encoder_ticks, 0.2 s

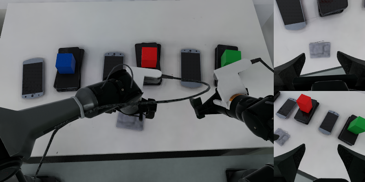R joints 25 61 -30 -6 31 7, 229 -199 115, 52 20 -83, 37 -93 1, 93. L joints -56 99 -67 4 54 -48, 210 19 72, 11 -4 -99, -17 -99 2, 93. Camera -13 11 728, 40 -2 -92, -2 -100 1
2330,2742,1708,1977,2400,2124,93,1409,3170,1287,2093,2658,1506,93

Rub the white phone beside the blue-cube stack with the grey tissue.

2330,2742,1708,1977,2400,2124,94,1401,3184,1298,2094,2651,1499,94
